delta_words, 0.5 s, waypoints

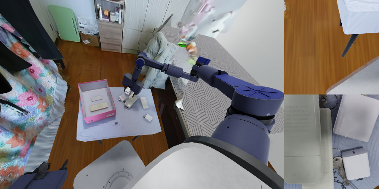R 59 634 440, -8 99 -11, -83 0 57, 74. L -250 629 -16, -6 77 63, 99 -1 10, 82. Base. Head -40 62. Camera 745, 21 80 56, 97 -25 0

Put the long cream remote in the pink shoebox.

R right 44 down 1 tipnear 1 ccw 3 tipleft 2 open 1 L right 0 tipaway 0 B500500500 E500500
